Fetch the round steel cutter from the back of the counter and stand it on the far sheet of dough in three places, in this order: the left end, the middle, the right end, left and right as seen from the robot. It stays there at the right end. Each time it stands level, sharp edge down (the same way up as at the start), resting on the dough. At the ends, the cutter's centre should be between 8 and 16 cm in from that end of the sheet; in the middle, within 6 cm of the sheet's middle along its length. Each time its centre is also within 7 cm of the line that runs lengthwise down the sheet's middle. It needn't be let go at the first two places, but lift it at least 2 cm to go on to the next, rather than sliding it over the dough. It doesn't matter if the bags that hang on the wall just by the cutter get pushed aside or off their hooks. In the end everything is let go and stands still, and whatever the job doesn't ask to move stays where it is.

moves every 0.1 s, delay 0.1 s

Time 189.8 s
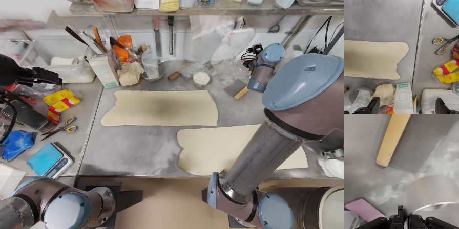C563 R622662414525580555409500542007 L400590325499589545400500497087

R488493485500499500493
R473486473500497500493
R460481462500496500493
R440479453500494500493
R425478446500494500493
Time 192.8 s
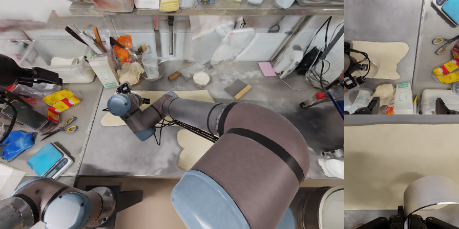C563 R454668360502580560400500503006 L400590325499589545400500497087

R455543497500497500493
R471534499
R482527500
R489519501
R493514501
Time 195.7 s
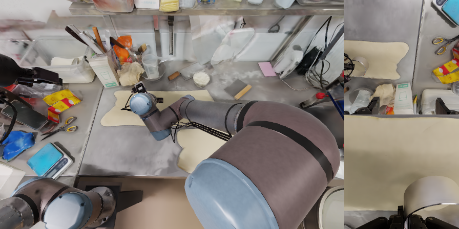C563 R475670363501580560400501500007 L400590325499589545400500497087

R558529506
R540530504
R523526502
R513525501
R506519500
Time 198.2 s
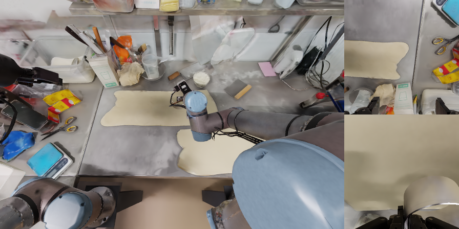C563 R525670365501580559400500500007 L400590325499589545400500497087

R584524497
R561527498
R542529498
R525526498
R513522499
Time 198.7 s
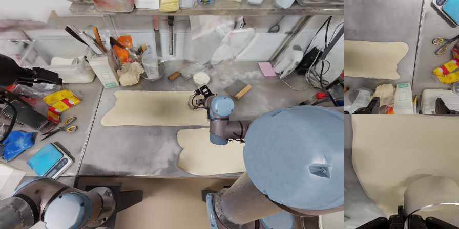C563 R548677364500580560400500500007 L400590325499589545400500497087

R507516499
R503512500
R501507500
R500504500
R500502500
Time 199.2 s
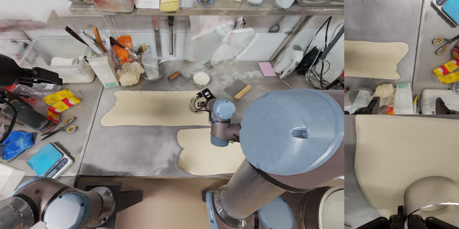C563 R550682364500580560400500500007 L400590325499589545400500497087

hold
hold
hold
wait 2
R500500500500499500540
R500499500500499500540
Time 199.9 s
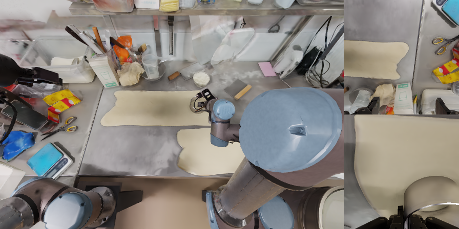C563 R550682364500580560400500500007 L400590325499589545400500497087

R500499500500500500540
R500498499500500500540
R500492497500500500540
R500486496500500500540
R500473491500500500540
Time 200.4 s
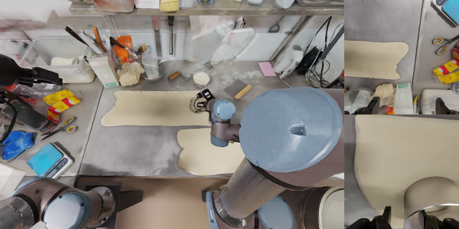C563 R550682364500580560400500500047 L400590325499589545400500497087

R500462488500500500540
R500447480501500500531
R500435474501500500517
R500429469
R500427466
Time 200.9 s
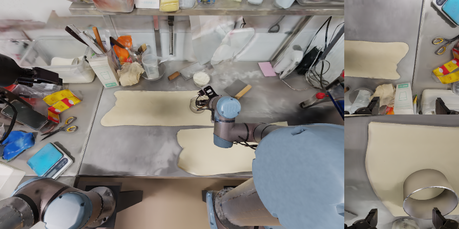C563 R550670359500580560400500500086 L400590325499589545400500497087

R500435467
R500444469
R500461477
R500475485
R500486491
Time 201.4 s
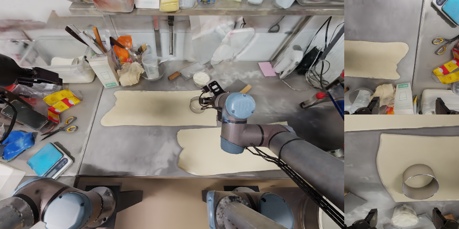C563 R550652350500580560400500500087 L400590325499589545400500497087

R500492495
R500496498
hold
hold
R500502502
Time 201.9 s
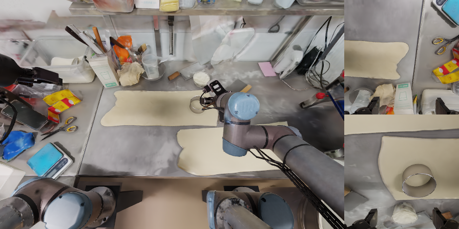C563 R550648348500580560400500500087 L400590325499589545400500497087

R500502502
R500502502
R500502501
hold
hold
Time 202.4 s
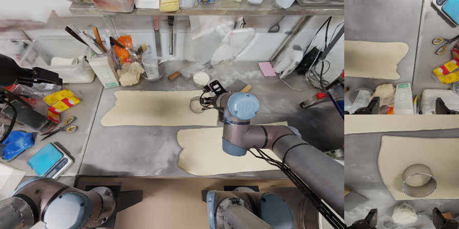C563 R550649349500580560400500500087 L400590325499589545400500497087

hold
hold
hold
hold
hold
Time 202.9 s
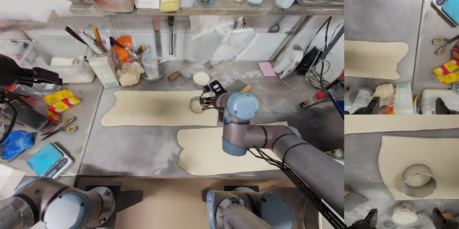C563 R550649349500580560400500500087 L400590325499589545400500497087

hold
hold
hold
hold
hold
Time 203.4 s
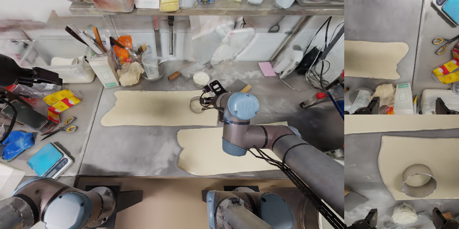C563 R550649349500580560400500500087 L400590325499589545400500497087

hold
hold
hold
hold
hold
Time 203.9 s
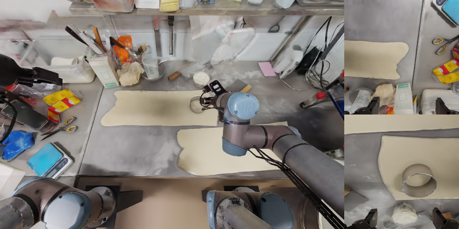C563 R550649349500580560400500500087 L400590325499589545400500497087

done
